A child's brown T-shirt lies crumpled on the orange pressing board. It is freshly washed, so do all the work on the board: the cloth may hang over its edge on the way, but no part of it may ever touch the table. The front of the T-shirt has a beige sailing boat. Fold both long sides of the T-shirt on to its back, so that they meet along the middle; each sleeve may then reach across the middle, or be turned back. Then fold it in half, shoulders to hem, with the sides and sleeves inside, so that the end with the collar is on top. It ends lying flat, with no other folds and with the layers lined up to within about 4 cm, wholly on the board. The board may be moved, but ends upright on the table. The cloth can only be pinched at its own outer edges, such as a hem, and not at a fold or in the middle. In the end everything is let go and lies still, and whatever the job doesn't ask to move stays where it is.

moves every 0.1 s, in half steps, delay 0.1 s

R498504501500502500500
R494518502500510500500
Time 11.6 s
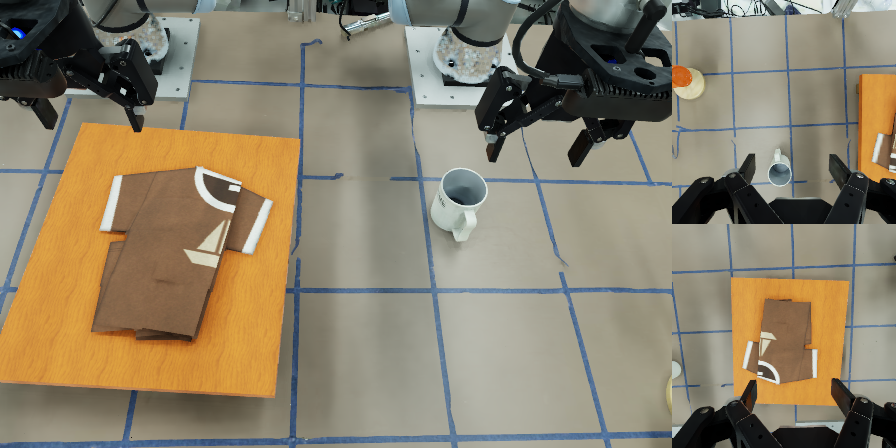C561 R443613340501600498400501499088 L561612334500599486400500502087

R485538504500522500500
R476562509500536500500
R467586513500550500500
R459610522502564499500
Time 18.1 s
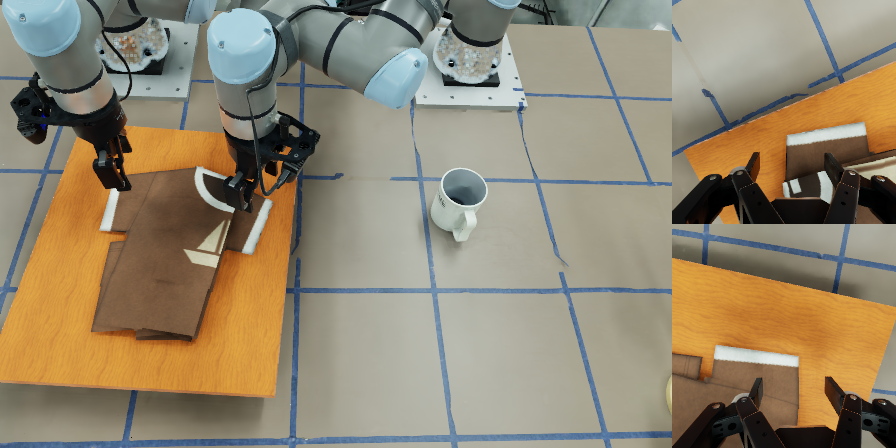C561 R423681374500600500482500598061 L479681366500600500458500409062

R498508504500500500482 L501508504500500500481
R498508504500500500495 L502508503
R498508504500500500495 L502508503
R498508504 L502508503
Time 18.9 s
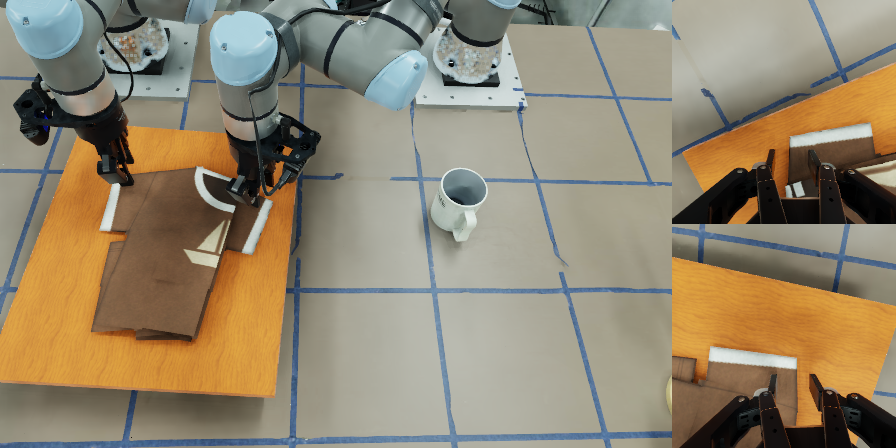C561 R423683375500600500482500598043 L480683367500600500458500409043

R498508501 L500508500
R498508501 L500508500
R498508501 L500508500
R498508501 L500510500
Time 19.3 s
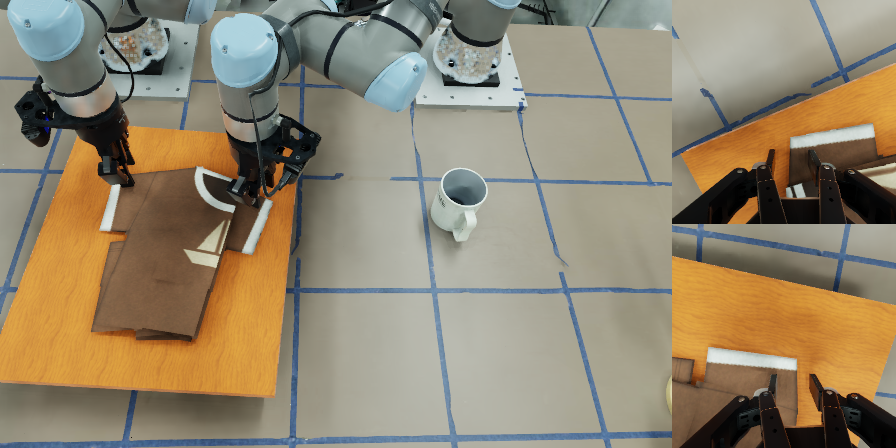C561 R423683375500600500482500598043 L480683367500600500458500409043

R498510501 L500510500
R500510500 L500510500
R500510500 L500510500
R500510500 L500508500
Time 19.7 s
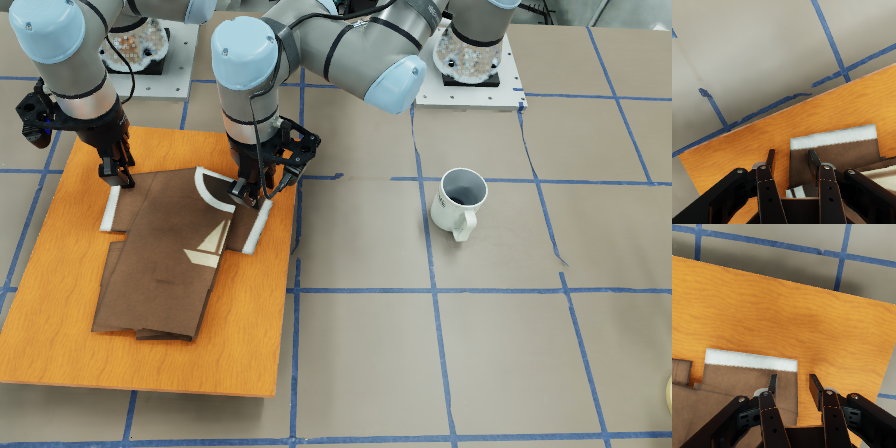C561 R423684375500600500482500598043 L480684367500600500458500409043

R500510503 L500508500
R500510503 L500510500
R500500500 L500500500
hold
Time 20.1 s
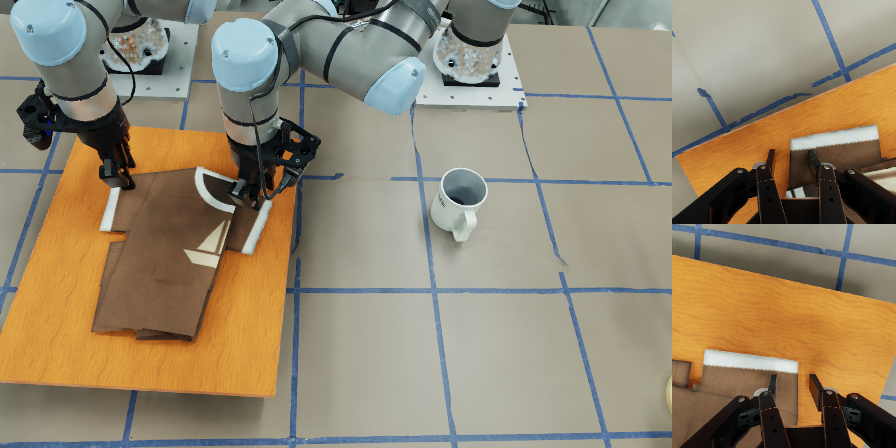C561 R423685374500600500482500598043 L480685367500600499458499409043

hold
R501496502 L501496502
R500494500 L501494502
R500492500 L500492500
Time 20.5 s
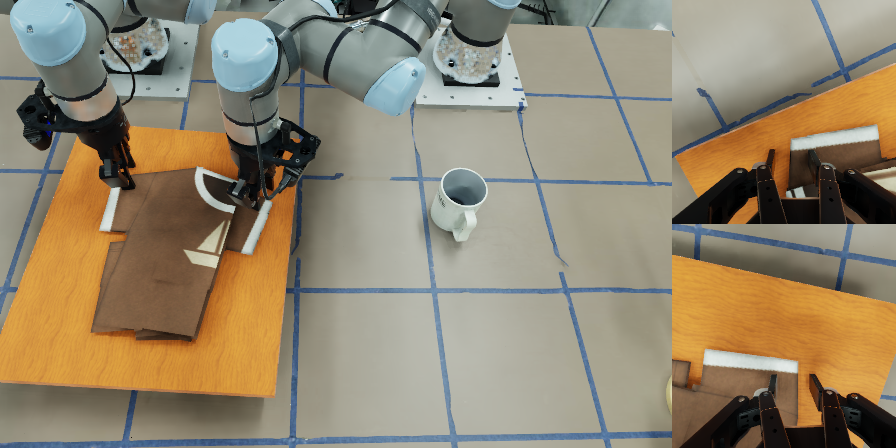C561 R423685374500600500482500598043 L480685367500600499458499409043

R499492498 L499490498
R500492497 L498490497
R500494497 L498490497
R499498498 L498492497
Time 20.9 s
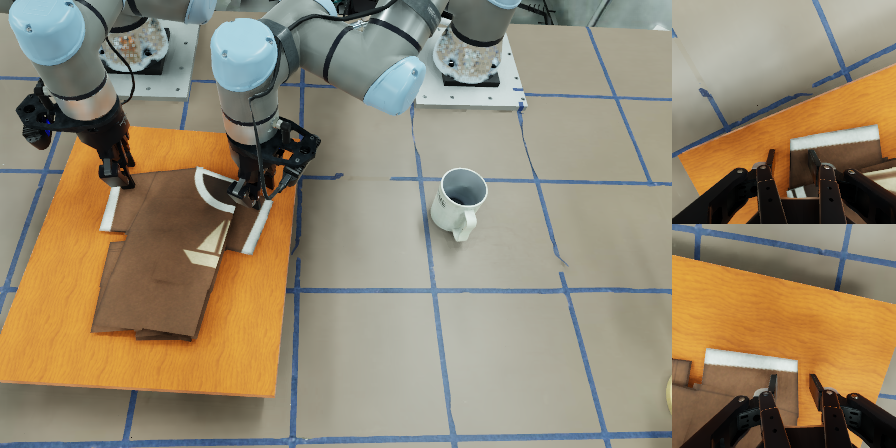C561 R423684374500600500482500598043 L480685367500600500458500409043

R499500498 L499494498
R499504498 L499494498
R499506498 L499494498
R500508500 L499496498
R498508501 L499496498
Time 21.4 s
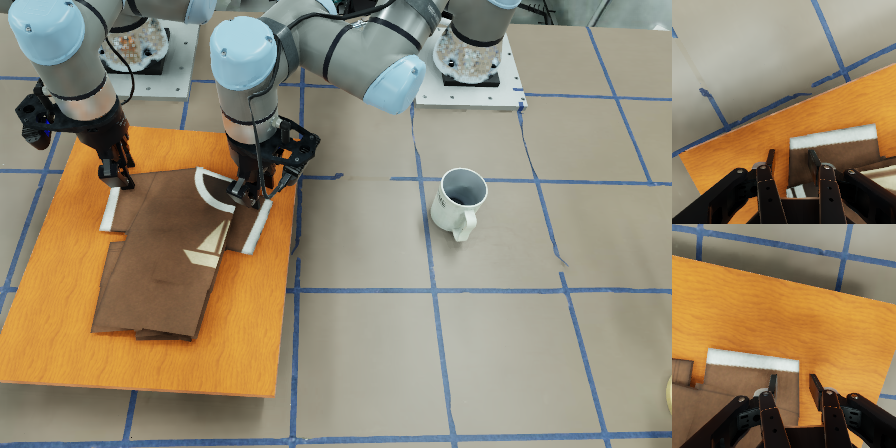C561 R423684374500600500482500598043 L480684367500600500458500409043

R500508503
R500508503
R500500500
hold
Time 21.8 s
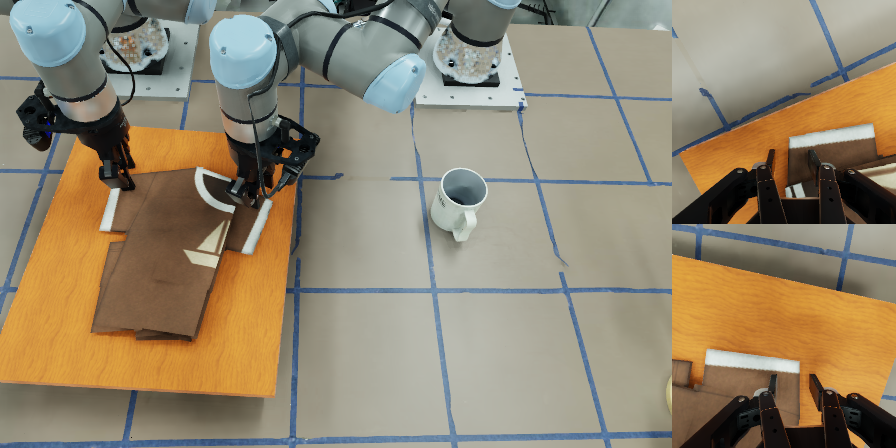C561 R423685374500600500482500598043 L480684367500600500458500409043

hold
R500496500
R500496500
R500492500 L500496500
R500488500 L500492500
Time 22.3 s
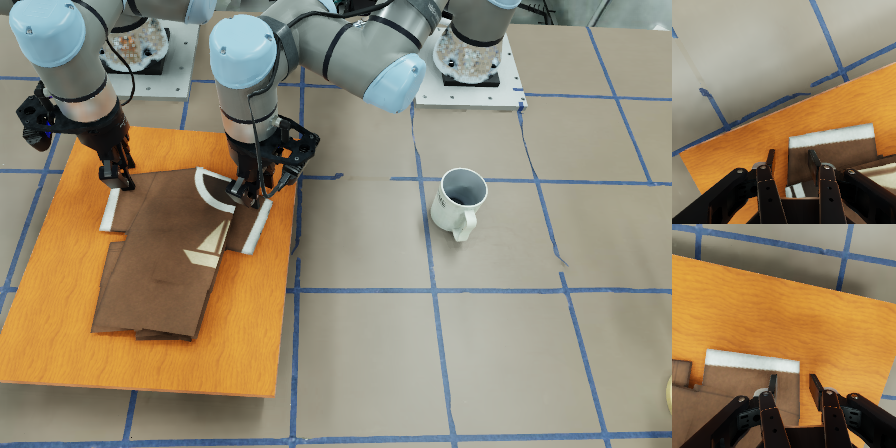C561 R423685374500600500482500598043 L480684367500600500458500409043

R500488500500500500460 L500492500500500500460
R500492500498500501460 L500492500500500500460
R500494500498500501460 L500494500500500500460
hold
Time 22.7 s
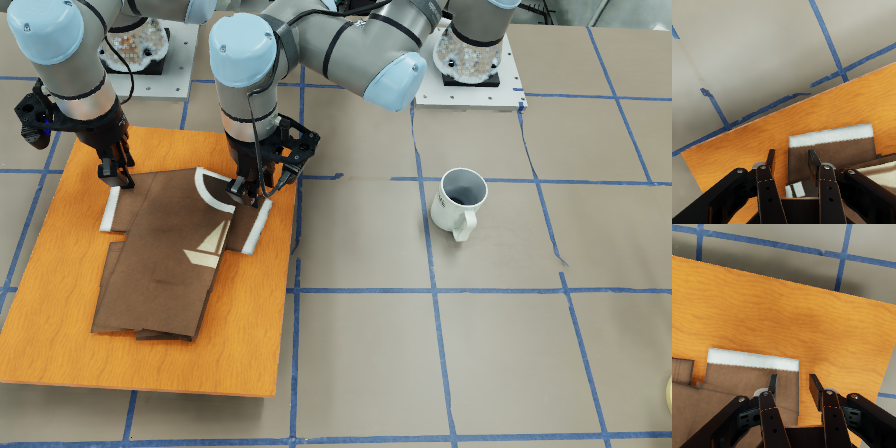C561 R423683374500600500482500598031 L480683367500600500458500409034

R499498498500500500469 L500498500500500500466
R499500498500500500483 L500498500500500500483
R500500500500500500489 L500498500500500500489
R500500500500500500489 L500500500500500500489
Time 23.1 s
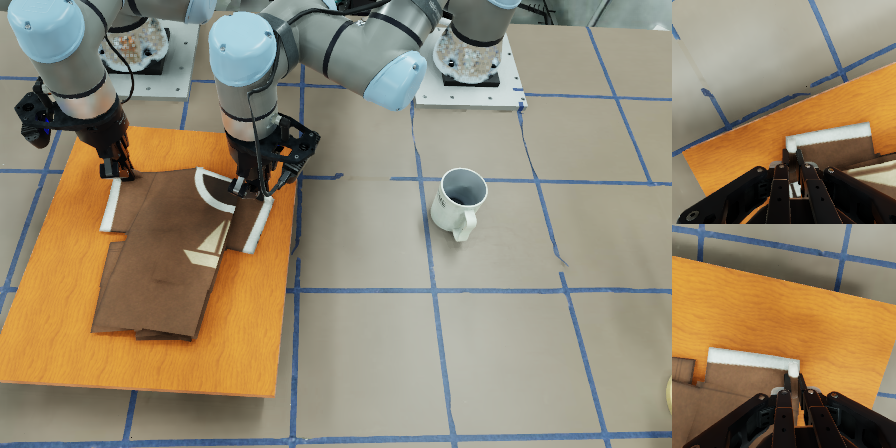C561 R423683374500600500482500598012 L480683367500600500458500409011

R500500500500500500489 L500500500500500500489
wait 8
R480460488502504496490 L509460485504494502490
R461422477505510493490 L516422472507490505490
R445384467505514491490 L523384459511484507490
R435358460508516488490 L529358449512482508490
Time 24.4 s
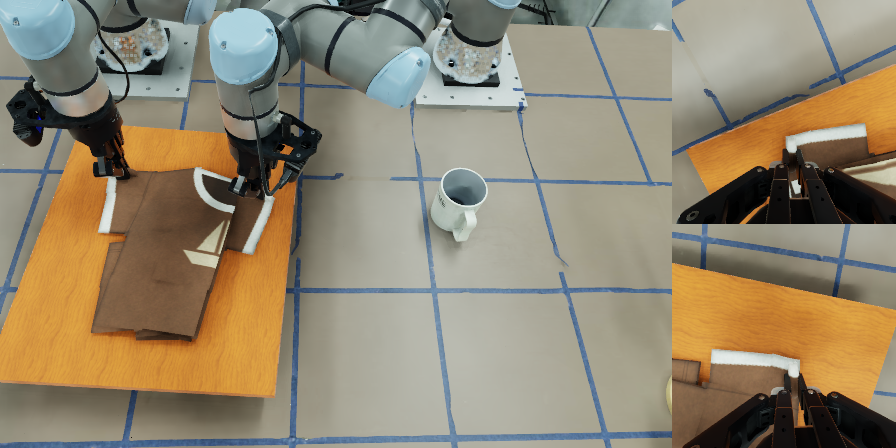C561 R420678372501600501484499599012 L481677365499600501460501408011

R431344455508518488490 L529344446513480510490
R430336454510518487490 L528336445515480509490
R447372463507512489490 L522374457511484507490
R451370465507512489490 L520370461512484508490
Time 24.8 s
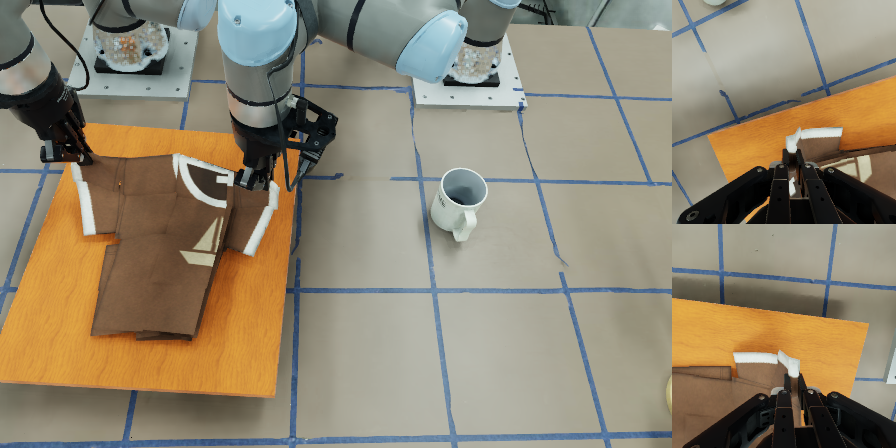C561 R412660367506600505491496600012 L484659358495600507467505406011

R453364463507510489490 L519366462512484508490
R452350462508510488490 L519352462513484510490
R449338459510510487490 L519338462515484509490
R451330467510510487490 L520328471516482510490
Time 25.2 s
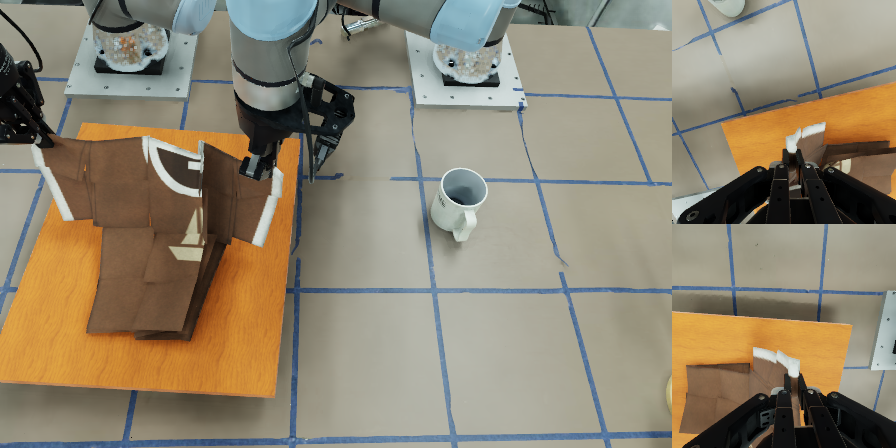C561 R407646363510599507495494600012 L485645354491599511472508404011

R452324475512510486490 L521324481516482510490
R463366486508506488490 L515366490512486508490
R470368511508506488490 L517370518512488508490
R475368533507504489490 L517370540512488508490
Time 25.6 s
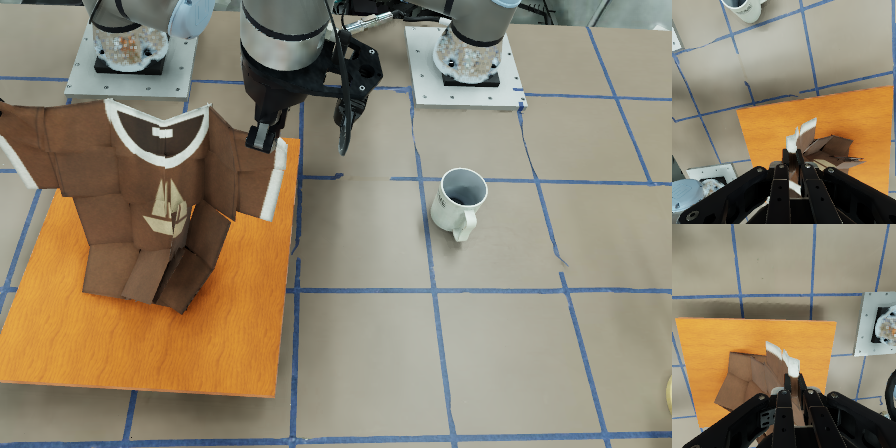C561 R401626359516598511498490599012 L488625352487598516479513403011

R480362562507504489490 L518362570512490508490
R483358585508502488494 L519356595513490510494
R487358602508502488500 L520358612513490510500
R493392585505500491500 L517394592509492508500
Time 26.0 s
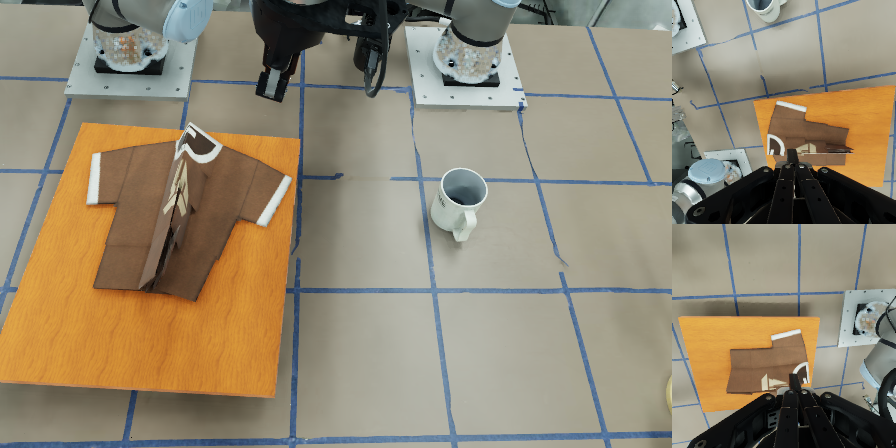C561 R398610365521597514499486599000 L489610359482596520482517403000

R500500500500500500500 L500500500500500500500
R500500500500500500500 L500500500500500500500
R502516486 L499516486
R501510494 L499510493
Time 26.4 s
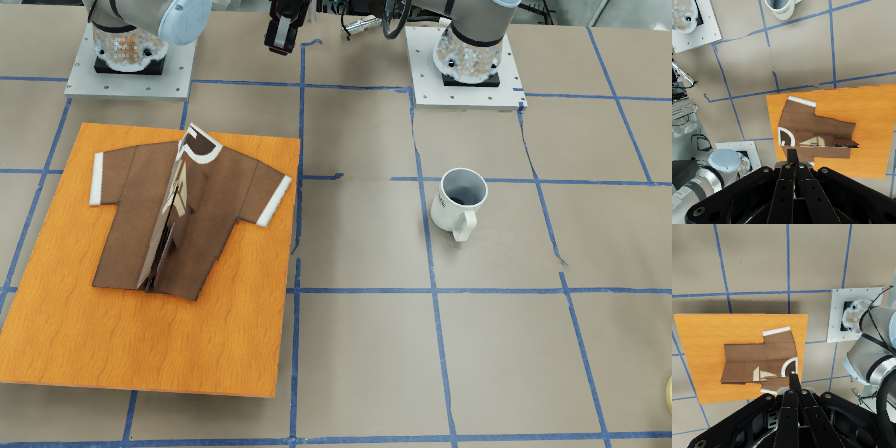C561 R397603370522596514499485599000 L490603364480596521484518403000

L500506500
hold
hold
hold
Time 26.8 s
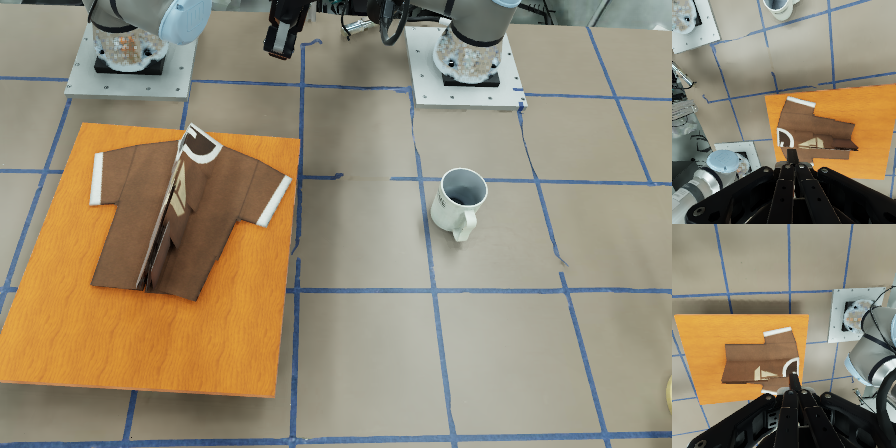C561 R397604370522596514499485599000 L490603364480596521483518403000

hold
hold
hold
hold
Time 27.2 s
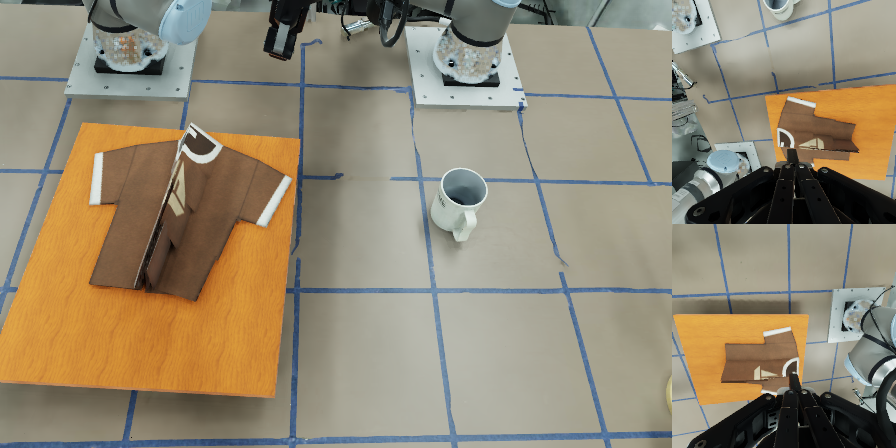C561 R397604370522596515499485599000 L490604364481596521483518403000

hold
hold
hold
hold
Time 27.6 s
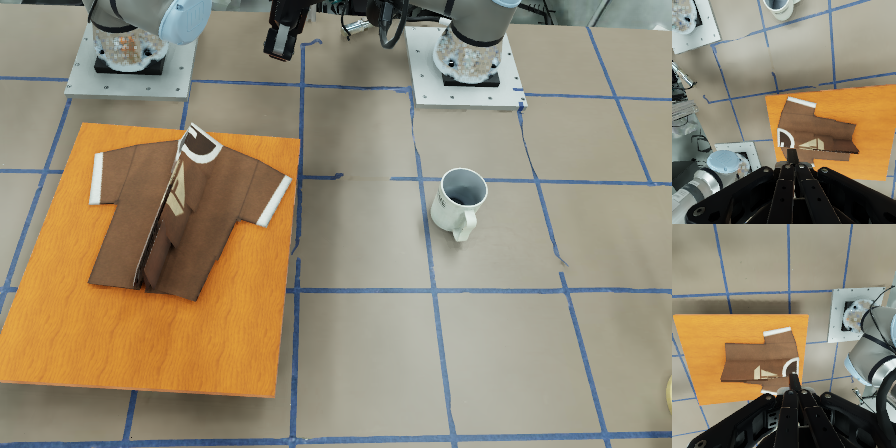C561 R397604370522596515499485599000 L490604364481596522483518403000

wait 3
R503506490498496501500
R513524464496482501500
R528554426491460505500
R556592384487436506500
R594628346481412508500
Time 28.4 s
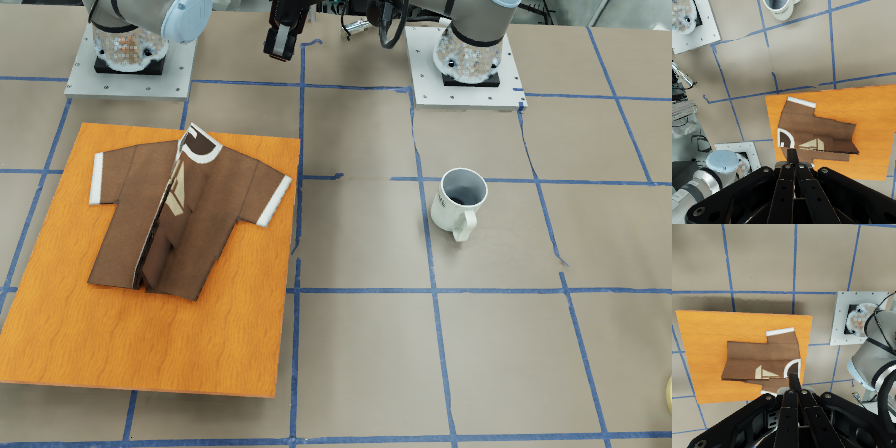C561 R399607366521597515492487599000 L490604364481596521483518403000

R638662321477392510500
R621636357482412507500
R659654356481402508500
R695670365479396509500
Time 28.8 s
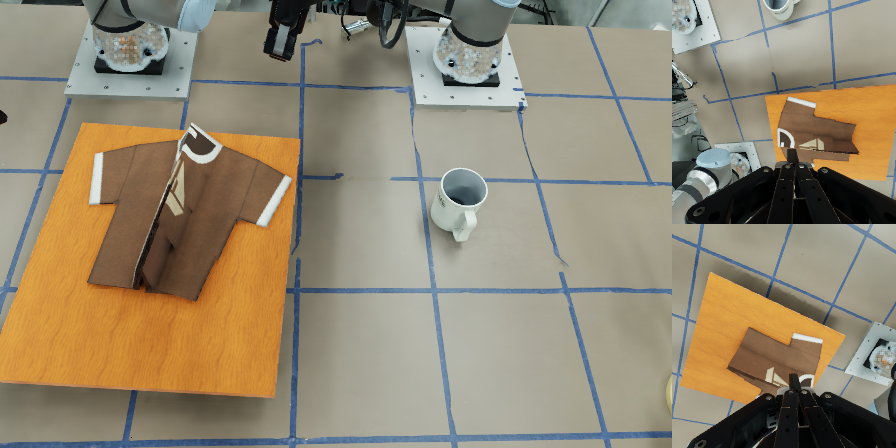C561 R411623347512598513456493590000 L490604364481596521483518403000

R664638398482416507500
R696654405482410507500
R713660425481408505500
R674628446485428504500
